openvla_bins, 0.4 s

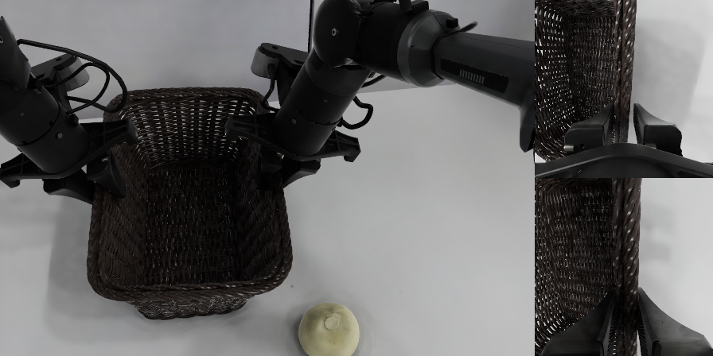R 3 -1 692, -36 58 73, 93 15 34, 14. L -177 11 671, 32 52 79, -93 31 17, 23. Camera 613, 0 -65 -76

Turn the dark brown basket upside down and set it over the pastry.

129 126 127 127 128 131 0 129 128 128 129 129 129 0
